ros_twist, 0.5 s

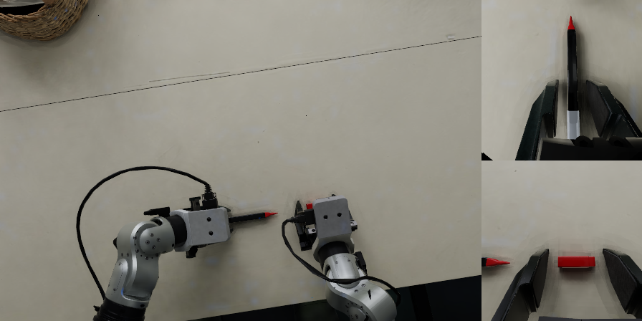R 311 -95 11, 69 4 -72, 6 -100 0, 55. L 300 60 12, 1 -71 -71, -100 -2 1, 29. Camera 355 29 853, 5 -1 -100, -12 -99 0

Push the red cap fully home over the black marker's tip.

right_twist: {linear: {x: -0.001, y: -0.003, z: 0.014}, angular: {x: -0.01, y: 0.01, z: 0.69}}
right_gripper: {position: 0.056}
left_twist: {linear: {x: -0.002, y: -0.001, z: 0.001}, angular: {x: 0.00, y: 0.00, z: -0.02}}
left_gripper: {position: 0.030}
